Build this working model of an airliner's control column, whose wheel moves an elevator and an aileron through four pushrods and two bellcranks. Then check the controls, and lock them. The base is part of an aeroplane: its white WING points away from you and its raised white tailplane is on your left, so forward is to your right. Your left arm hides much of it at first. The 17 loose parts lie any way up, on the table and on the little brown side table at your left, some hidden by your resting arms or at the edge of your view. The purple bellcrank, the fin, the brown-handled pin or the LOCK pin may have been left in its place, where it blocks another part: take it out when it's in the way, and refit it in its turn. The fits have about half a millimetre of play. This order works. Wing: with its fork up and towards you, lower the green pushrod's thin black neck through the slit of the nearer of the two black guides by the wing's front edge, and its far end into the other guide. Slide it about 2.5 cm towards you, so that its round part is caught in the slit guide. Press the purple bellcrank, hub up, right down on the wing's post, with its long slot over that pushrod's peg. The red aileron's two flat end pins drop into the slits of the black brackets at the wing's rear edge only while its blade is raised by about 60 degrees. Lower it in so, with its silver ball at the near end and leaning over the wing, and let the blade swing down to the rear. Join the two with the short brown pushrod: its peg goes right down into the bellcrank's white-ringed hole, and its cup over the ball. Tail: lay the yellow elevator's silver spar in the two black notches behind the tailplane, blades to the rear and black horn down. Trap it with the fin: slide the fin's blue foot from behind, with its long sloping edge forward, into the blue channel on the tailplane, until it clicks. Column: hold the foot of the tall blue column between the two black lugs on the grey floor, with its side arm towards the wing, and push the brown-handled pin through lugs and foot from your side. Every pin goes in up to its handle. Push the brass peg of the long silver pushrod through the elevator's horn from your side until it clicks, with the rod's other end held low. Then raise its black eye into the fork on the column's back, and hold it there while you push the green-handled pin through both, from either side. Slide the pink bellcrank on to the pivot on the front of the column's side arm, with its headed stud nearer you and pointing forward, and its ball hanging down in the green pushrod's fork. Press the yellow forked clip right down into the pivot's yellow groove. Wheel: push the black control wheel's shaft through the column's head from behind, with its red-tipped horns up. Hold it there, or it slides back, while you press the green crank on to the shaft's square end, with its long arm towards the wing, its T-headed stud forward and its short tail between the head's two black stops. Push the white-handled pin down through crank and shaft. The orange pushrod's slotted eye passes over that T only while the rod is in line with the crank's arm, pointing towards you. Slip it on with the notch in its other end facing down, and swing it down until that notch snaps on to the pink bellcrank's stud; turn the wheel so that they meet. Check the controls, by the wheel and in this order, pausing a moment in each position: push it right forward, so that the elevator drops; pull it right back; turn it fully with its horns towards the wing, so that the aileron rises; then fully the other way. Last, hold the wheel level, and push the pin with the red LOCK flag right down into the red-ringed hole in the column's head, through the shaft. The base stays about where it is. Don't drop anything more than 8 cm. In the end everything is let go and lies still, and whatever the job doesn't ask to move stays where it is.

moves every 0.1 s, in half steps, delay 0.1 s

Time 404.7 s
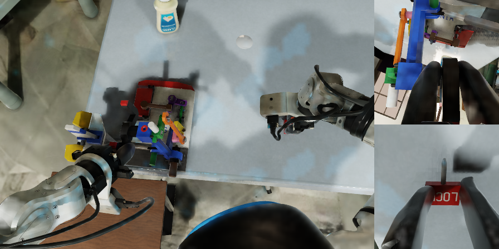C568 R557657310499600502507498600033e578592276 L474632295531572562406533509012e439581226

hold
hold
hold
hold
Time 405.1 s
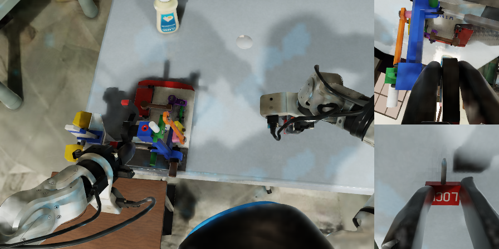C568 R557657310499600502507498600033e578592276 L474632295531572562406532510012e439581226

R496498511507492498490
R490494522513486498490
R480488540525472496490
R470484551532462494490
R459478560539452492490
